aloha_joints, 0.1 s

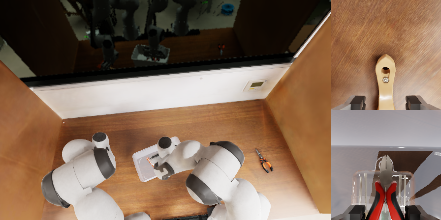R joints 43 27 -3 -140 7 166 60, 374 39 41, 0 0 -100, 30 -95 0, 41. L joints 17 25 8 -141 33 159 91, 404 442 43, -15 21 -97, -81 -59 0, 43. Camera 65 49 1203, 50 -3 -87, -10 -99 -2
[0.292, 0.437, 0.136, -2.453, 0.575, 2.773, 1.584, 0.55, 0.742, 0.468, -0.059, -2.437, 0.114, 2.899, 1.051, 0.53]

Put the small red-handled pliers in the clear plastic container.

[0.292, 0.435, 0.137, -2.453, 0.576, 2.771, 1.582, 0.54, 0.742, 0.468, -0.059, -2.437, 0.114, 2.899, 1.051, 0.99]
